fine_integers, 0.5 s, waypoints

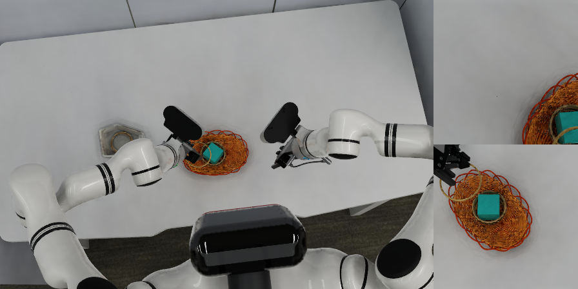R 310 -146 163, 20 20 -96, 72 -69 1, 8. L 368 79 110, 34 -25 -90, -69 -72 -6, 3. Camera 17 49 1366, 27 -3 -96, -12 -99 0
31043,-14572,16335,-27685,-11867,-3986,773,36753,7871,10975,27446,-11292,6441,284

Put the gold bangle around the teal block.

31048,-14571,16334,-27684,-11871,-3988,732,37474,5871,9325,27792,-11549,6800,0
